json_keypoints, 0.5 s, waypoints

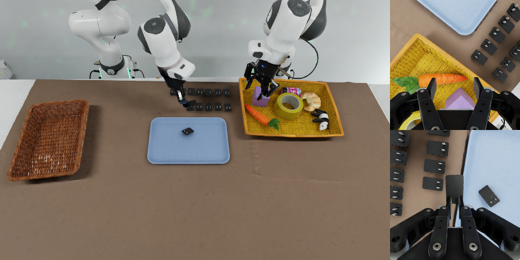R 336 -56 90, 3 26 -97, 99 15 7, 15. L 342 211 153, 2 -17 -99, -80 -59 8, 63. Camera 1033 -45 868, -58 3 -81, 2 100 2
{"right": {"points": [332.7, -86.9, 206.1, 318.9, -58.5, 89.0, 353.2, -53.3, 91.4]}, "left": {"points": [339.4, 231.6, 271.5, 308.9, 186.4, 156.8, 375.5, 235.8, 149.8]}}

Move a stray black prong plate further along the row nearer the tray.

{"right": {"points": [339.4, -107.5, 209.7, 332.0, -68.5, 96.1, 351.9, -66.3, 97.3]}, "left": {"points": [339.3, 231.5, 271.6, 309.2, 186.7, 156.7, 375.1, 235.6, 149.9]}}
